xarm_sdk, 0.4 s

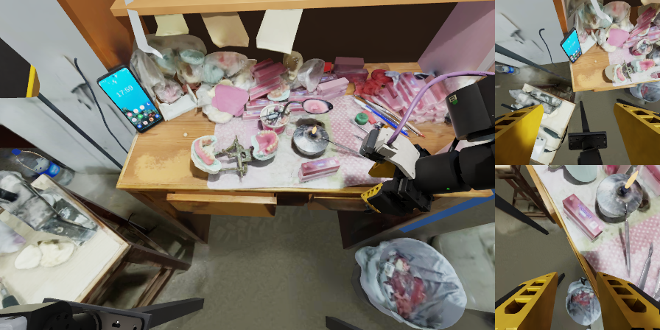R 299 -177 224, 18 49 -85, 92 -38 -3, 48. L 279 347 454, 46 -2 -89, -4 -100 0, 93. Camera 108 12 612, 48 11 -87, 12 -99 -6
right.set_servo_cartesian([299.3, -176.7, 224.3, -178.2, -31.7, 66.6])
right.set_gripper_position(437)
left.set_servo_cartesian([278.6, 346.6, 453.8, 179.9, -27.3, -2.1])
left.set_gripper_position(850)

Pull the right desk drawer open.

right.set_servo_cartesian([291.2, -224.1, 213.5, -178.6, -37.1, 17.8])
left.set_servo_cartesian([278.5, 346.5, 454.0, 179.8, -27.4, -2.1])
